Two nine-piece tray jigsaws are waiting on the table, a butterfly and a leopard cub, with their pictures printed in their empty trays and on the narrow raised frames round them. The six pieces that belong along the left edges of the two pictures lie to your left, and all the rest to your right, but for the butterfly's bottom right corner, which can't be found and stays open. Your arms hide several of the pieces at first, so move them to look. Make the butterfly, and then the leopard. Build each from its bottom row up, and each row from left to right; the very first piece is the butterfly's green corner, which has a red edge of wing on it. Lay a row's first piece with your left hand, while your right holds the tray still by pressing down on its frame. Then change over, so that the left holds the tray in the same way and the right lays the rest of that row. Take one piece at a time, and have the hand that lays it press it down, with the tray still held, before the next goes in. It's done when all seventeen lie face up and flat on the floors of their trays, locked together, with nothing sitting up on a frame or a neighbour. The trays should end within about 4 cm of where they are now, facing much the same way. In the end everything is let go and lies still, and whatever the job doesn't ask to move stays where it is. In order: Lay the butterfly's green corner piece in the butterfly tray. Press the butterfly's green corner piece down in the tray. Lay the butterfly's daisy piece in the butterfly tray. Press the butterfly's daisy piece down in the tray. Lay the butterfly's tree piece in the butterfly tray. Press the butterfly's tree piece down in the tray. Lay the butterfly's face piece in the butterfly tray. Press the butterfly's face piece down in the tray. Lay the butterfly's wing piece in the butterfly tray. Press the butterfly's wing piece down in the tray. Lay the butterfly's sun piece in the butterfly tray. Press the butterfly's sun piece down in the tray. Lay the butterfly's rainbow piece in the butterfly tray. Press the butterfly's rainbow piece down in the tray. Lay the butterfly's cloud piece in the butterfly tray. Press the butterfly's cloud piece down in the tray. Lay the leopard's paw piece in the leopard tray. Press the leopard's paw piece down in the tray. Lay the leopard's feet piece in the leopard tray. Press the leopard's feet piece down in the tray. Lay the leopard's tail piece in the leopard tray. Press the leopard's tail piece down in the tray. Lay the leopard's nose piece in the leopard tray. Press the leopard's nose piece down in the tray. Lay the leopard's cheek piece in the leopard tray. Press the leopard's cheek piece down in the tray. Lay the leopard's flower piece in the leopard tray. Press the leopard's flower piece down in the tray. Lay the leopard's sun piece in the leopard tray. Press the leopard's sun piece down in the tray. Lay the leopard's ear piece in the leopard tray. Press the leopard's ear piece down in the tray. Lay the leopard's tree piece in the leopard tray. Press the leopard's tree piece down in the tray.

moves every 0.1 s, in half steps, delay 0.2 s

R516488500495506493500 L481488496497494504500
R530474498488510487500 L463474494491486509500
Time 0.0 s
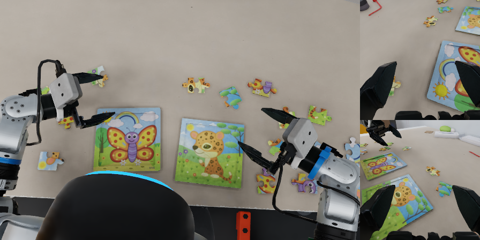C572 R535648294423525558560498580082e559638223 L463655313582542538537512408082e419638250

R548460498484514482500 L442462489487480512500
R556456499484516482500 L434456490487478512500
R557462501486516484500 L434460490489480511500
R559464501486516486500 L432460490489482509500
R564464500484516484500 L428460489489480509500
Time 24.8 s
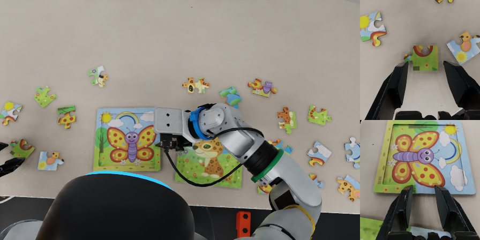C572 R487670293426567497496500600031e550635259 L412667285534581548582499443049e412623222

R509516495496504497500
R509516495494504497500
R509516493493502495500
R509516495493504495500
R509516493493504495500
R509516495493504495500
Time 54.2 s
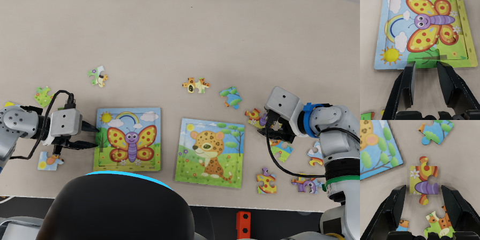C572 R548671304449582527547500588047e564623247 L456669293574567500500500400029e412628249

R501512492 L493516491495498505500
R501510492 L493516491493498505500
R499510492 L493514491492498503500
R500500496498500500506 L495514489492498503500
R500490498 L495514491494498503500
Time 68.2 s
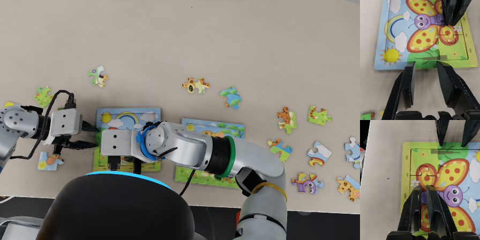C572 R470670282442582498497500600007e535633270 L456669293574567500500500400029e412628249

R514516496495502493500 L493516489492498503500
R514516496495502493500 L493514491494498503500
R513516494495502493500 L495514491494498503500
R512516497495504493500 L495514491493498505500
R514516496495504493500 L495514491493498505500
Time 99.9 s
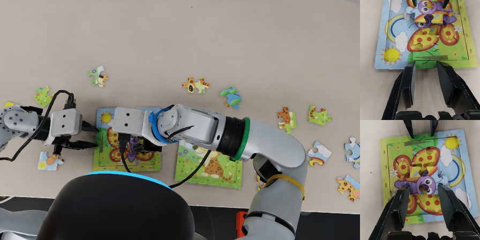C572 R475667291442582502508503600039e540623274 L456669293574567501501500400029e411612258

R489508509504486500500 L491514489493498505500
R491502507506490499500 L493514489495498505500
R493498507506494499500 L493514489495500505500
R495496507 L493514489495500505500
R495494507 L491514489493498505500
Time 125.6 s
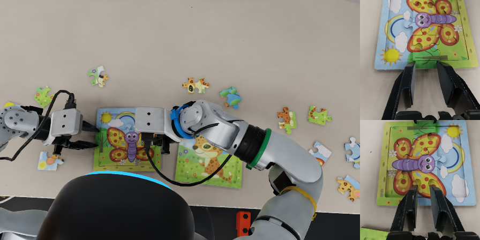C572 R484669292433575497498503600022e548626267 L456669293574567500501500400029e411611258

R493486507505496505500 L489452509504474498500
R497492504 L480446515503462496500
R497492504 L456460521504454498520
R498494502 L445474527503452496520
R498496502 L433486528505452495511
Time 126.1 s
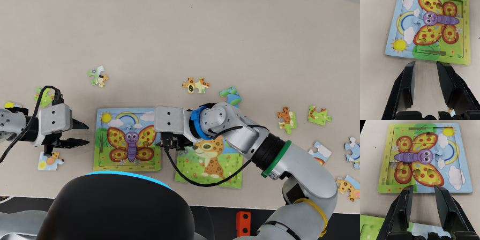C572 R488668292426567497498501600030e553628262 L450663294570571512519498402033e410603254

L425488531506450497500
L421488532506450499500
L419488532506450499500
L415488533504450500500
L413488533504448501500
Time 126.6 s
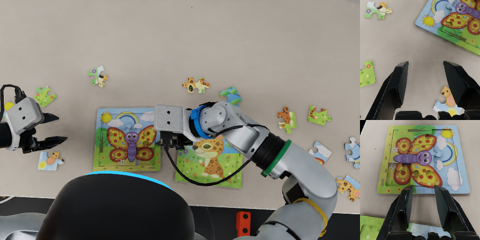C572 R487667293426567498497501600030e553627262 L436662297561571535552497414048e410597251

L411488533504448501500
L409490529502448504500
L413492529502450504500
L420492524502456504500
L434492520504464501500
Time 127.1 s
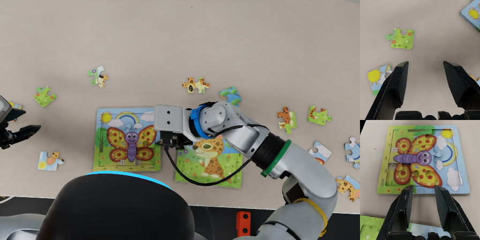C572 R487667293426567498497501600030e553627262 L418662303544572554579497438048e410596251

L448500517502468502500
L458506515502470502500
L463508513502474502500
L469504512504478501500
L473502511504482503500
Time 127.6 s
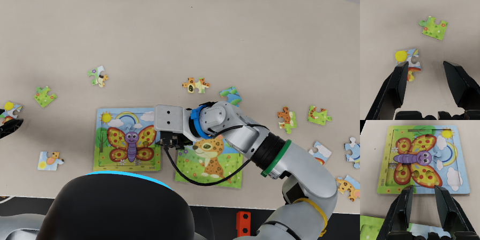C572 R487667293426567498497501600030e553627262 L408664305529573562591497459048e410597251

L481498508504488503500
L483500508502488504500
L483502508504488501500
L483506508502484502500
L483504510504486501500
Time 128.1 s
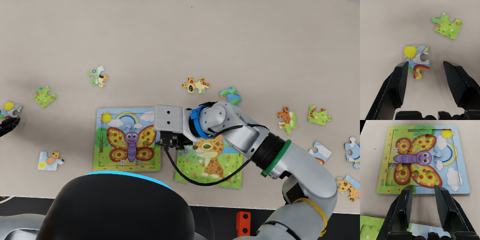C572 R487667293426567498497501600030e553627262 L404666306522574564595498469048e410599251

L485498508504490503500
L491494509504496501500
L491490507504498501500
L493490507
L493490507
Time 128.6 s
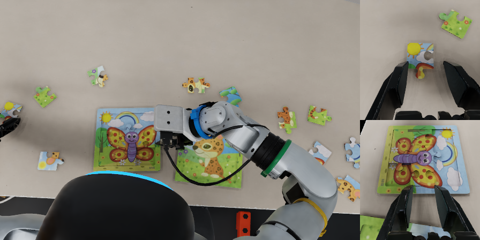C572 R487667293426567498497501600030e553627262 L403668306518574565597498475048e409600251

L493490507506498501500
L493490507
L495494505
L496498500
hold
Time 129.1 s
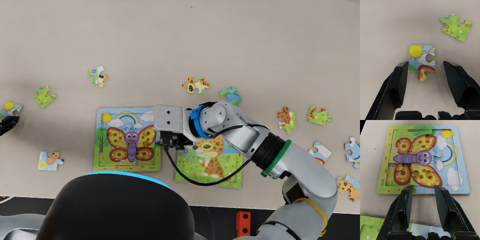C572 R487667293426567498497501600030e553627262 L403667307518573566597498475048e409600251

hold
hold
L500502500498502500500
L498506500498504500500
R500508498 L498504500
R500516498
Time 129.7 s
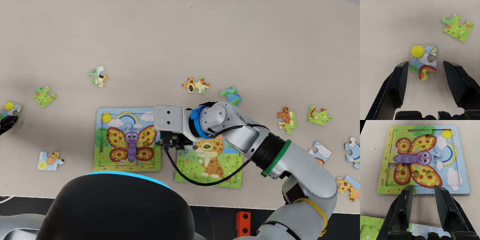C572 R487667293426567498497501600030e553628262 L402667307518573566597499475048e409600251

R500518498 L500510502500504502500
R502520500 L500518502502506502500
R506520497498500498500 L502526498500506500500
R509522495496502497500 L501526492496504500500
R511522493493502495500 L501518492
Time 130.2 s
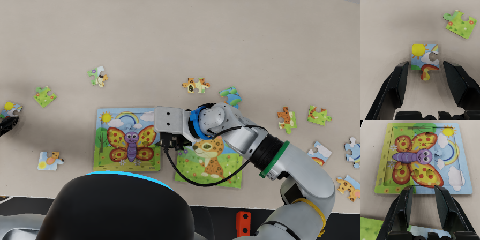C572 R487669293426567498497500600030e552629262 L402669307519573566596499473048e409602251

R511522491493502493500 L501514492
R511522491493502493500 L503512492496500499486
R511522493493502493500 L503512492496500499486
R511520491493502495500 L505512493496500499492
R511520491493502495500 L505512491
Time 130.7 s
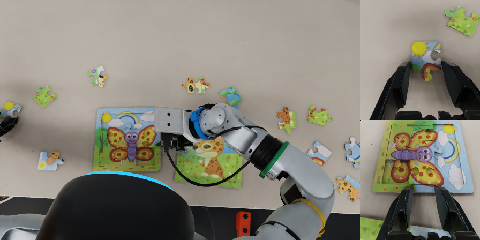C572 R487670293426567498497500600030e552629262 L401670307519572566596500473041e409604252

R511520493495504495500 L505512491
R511520491493504495500 L505512493
R509520491493502495500 L504502498498502498506
R509520491493502495500 L502494500
R509520493493502495500 L502490502500500500500
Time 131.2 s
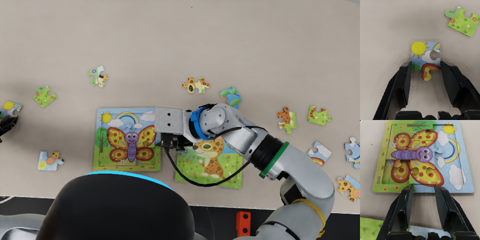C572 R487670293426567498497500600030e552629262 L401670308519572567596500473039e409604252

R509518491493502495500 L502484502
R509518491495502495500 L499478504
R509518493495502495500 L497474504
R509518493495502495500 L495468509
R509518493493502495500 L494470513508500501500
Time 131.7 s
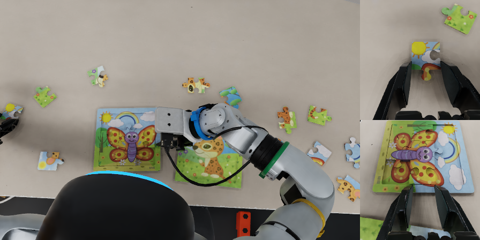C572 R487670293425567497497500600030e552629262 L402670306520574564596498472039e409603251

R509518493493504495500 L494476515508500501500
R509518493493504495500 L494480515508500501500
R509518491493502495500 L492480515508498503500
R509520491493502495500 L492480517508498503500
R509520493493502495500 L492480517508498503500
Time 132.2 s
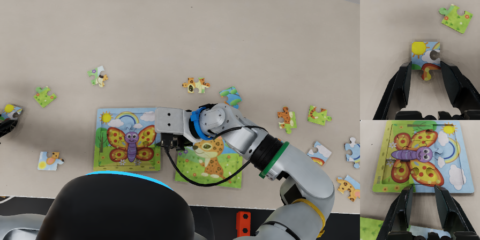C572 R487670293426567498497500600030e552629262 L402669305521575563596497471039e409601251

R509518493493502495500 L496482515508500503500
R509518491493502495500 L495486511506500501500
R509518491495504493500 L497492506
R509518493495504493500 L498496502
R509518491493502495500
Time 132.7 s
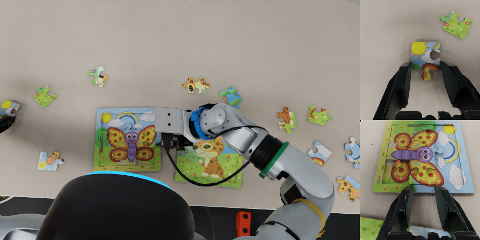C572 R487670293425567497497500600030e552629262 L402667307520573565596499472039e409601251

R511520491493502495500
R509518493493502495500
R509518491493502495500
R509518491493502495500 L524486497500496500500
R509518491493502495500 L546474494500492500500
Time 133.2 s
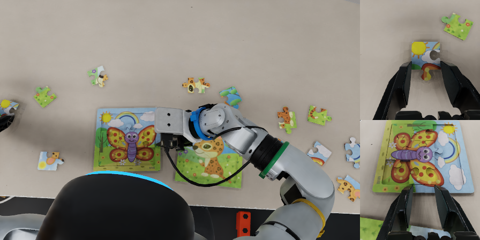C572 R487670293426567498497500600030e552629262 L401667307520573566596499472039e410600251

R509520493493502495500 L571476491500490500500
R509518493493502495500 L587490489500490496500
R509518491493502495500 L593496489500490496500
R509518491495502495500 L566498492500494496500
R509518493493504495500 L565502490498494498500
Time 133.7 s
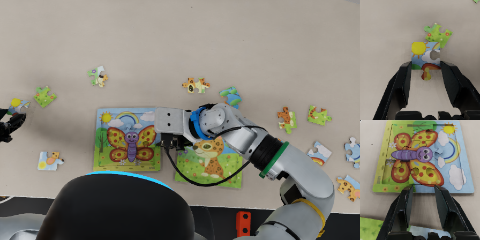C572 R487670293426567497497500600030e552629262 L412662306514573567598501478039e411593250

R509518493493504495500 L569502489498492498500
R511520491493502495500 L589502487498492498500
R511520491493502495500 L563504490
R511520493493504495500 L565504490498496498500
R509518493493504495500 L571504487498494500500
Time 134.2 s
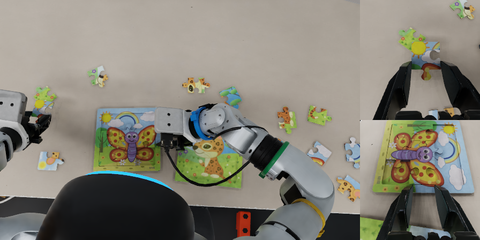C572 R487670293426567497497500600030e552629262 L426661305510572568599500485039e412592250

R509518493493504495500 L595504484498494496500
R509518493493504495500 L567502488
R511518491493502495500 L565500488500496498500
R511520491493502495500 L571500487500494502500
R509520493493504495500 L591500485500496498500
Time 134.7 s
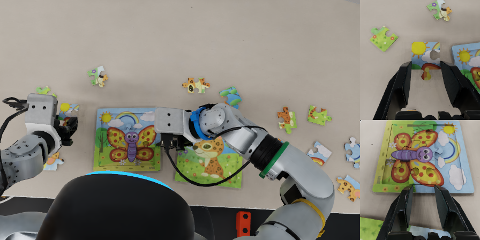C572 R487670293426567497497500600030e552629262 L439662304506573568600500491039e410599252

R511520493493504495500 L563496488
R509518493493504495500 L547504492500498502500
R509518491493502495500 L541510493502496502500
R511520493493502493500 L548512494502498500500
R511518493493504495500 L532510496502496502500
